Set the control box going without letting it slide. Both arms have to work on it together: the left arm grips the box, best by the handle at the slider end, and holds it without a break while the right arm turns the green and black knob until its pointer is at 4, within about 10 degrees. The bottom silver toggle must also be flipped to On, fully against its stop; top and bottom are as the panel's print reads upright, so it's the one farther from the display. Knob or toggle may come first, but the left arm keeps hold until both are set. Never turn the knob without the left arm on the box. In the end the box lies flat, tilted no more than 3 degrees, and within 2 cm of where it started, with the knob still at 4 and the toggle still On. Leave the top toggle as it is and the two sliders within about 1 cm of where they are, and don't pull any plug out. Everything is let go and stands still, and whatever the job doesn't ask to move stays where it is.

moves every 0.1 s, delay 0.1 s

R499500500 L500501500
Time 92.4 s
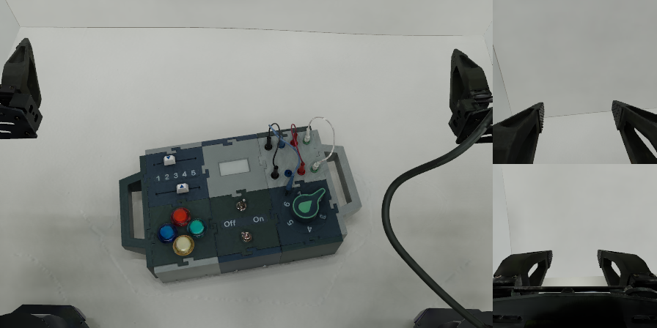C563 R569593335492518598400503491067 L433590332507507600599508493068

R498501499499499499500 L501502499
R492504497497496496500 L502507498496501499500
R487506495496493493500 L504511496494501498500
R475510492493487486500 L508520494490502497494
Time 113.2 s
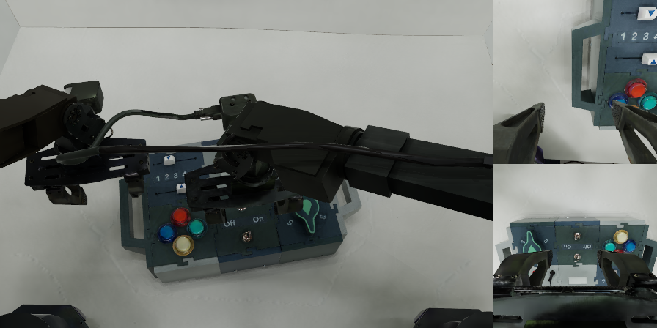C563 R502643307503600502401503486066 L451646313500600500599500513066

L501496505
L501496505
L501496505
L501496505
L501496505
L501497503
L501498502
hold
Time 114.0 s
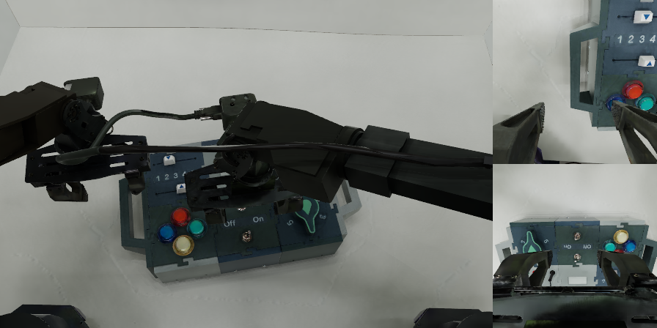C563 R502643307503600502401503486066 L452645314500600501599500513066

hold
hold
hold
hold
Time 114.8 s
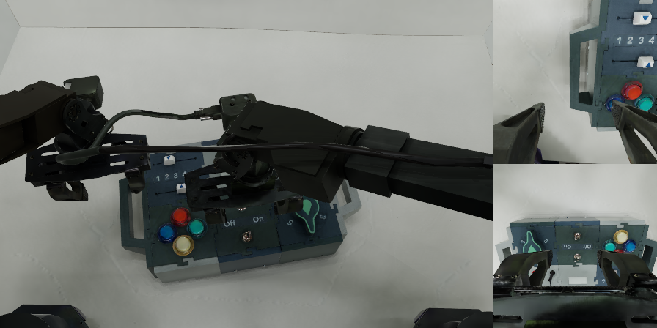C563 R502643307503600502401503486066 L452645314500600501599500513066

hold
hold
hold
hold
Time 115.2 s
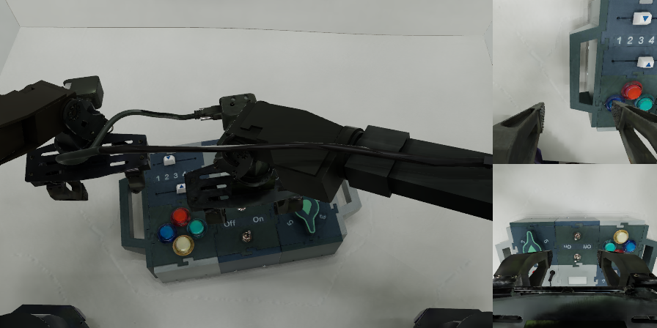C563 R502643307503600502401503486066 L452645315500600501599500513066

done
